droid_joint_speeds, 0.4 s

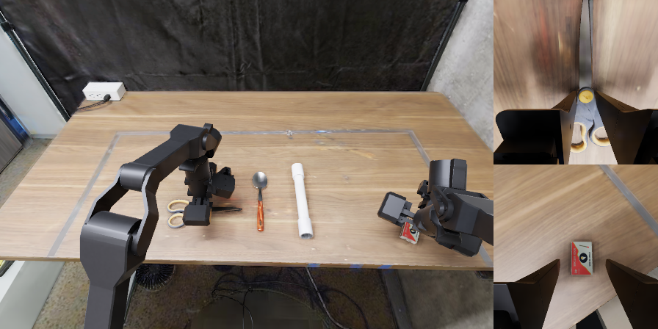R joints -14 95 55 -21 9 15, 364 -372 55, 42 -28 -86, -53 -85 1, 57. L joints -13 135 112 -69 0 77, 436 149 15, -3 1 -100, -100 0 3, 20. Camera 23 19 632, 68 2 -73, 2 -100 -2

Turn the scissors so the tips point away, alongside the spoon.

[0.00, 0.00, 0.00, 0.00, 0.00, 0.00, 0.33, 0.00, -0.03, 0.18, -0.21, 0.00, 0.00, 0.87]
